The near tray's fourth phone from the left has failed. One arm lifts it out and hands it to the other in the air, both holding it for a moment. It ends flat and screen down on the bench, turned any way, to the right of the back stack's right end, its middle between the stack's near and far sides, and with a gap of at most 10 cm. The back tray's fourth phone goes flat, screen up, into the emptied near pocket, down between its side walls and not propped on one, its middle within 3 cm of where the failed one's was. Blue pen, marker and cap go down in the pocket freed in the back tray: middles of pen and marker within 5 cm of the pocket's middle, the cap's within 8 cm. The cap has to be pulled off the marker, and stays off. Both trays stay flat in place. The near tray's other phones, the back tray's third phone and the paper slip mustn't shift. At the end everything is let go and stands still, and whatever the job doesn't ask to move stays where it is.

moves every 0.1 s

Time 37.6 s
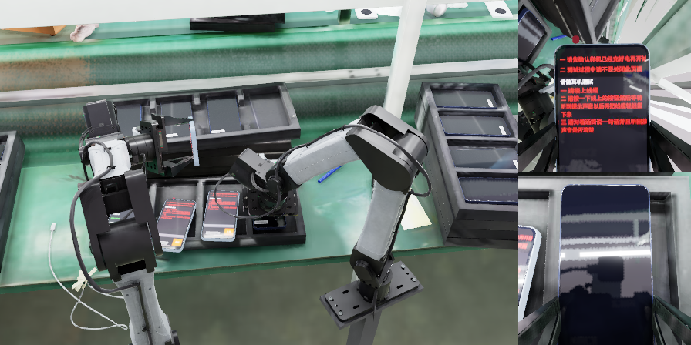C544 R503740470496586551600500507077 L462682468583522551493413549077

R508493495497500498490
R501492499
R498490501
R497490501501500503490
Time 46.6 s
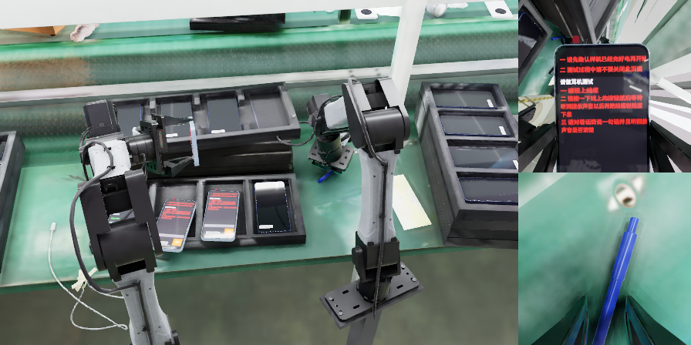C544 R546748512519592534588500452034 L462682468583522551493413549077

R501502498
R501502498500500500467
R502502498500500500467
R502502496499500499489
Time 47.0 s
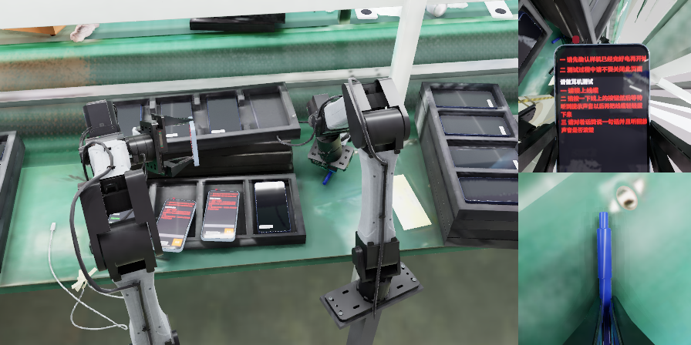C544 R546748512519592535588500452008 L462682468583522551493413549077

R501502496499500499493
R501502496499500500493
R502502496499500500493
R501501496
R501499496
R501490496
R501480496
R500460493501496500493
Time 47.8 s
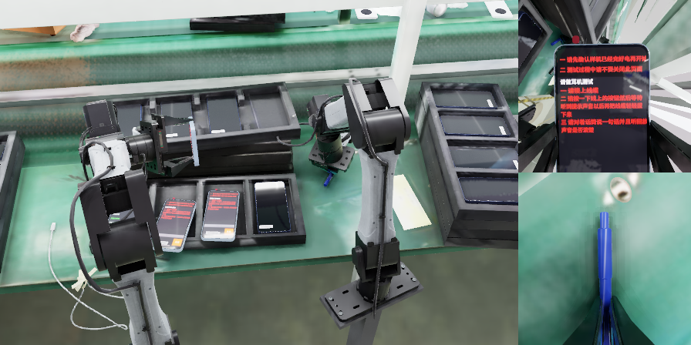C544 R547747509520593530588497453008 L462682468583522551493413549077

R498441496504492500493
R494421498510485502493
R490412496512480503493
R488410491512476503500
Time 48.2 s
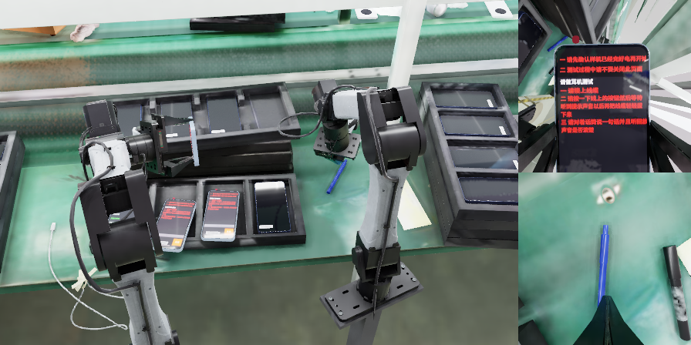C544 R547729502517593533593496464000 L462682468583522551493413549077

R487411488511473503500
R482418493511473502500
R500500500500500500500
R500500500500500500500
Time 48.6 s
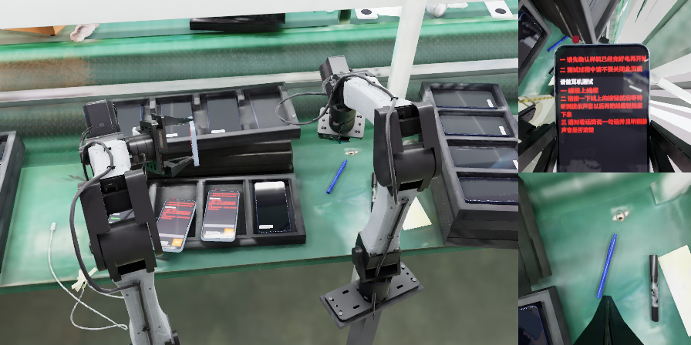C544 R545715500511591540598498479000 L462682468583522551493413549077

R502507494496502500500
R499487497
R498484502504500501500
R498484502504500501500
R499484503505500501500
